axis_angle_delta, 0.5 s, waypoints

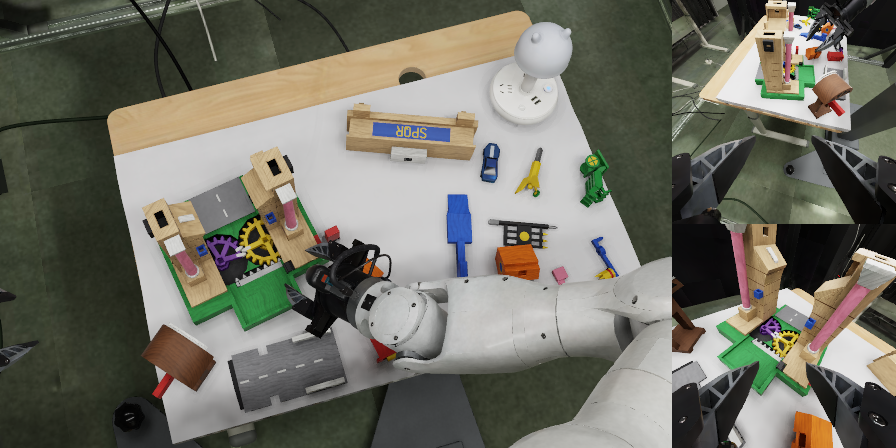R 381 -69 127, 61 47 -64, 71 -69 17, 57. L 390 327 222, 15 -61 -78, -97 -25 1, 69. Camera 83 -37 1230, 31 -8 -95, -26 -96 0

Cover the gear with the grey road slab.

right position: -4.6 -0.6 -0.9; rotation: -0.53 0.40 0.75 33.6; gripper: 5.0
left position: 0.0 0.0 0.0; gripper: 7.0
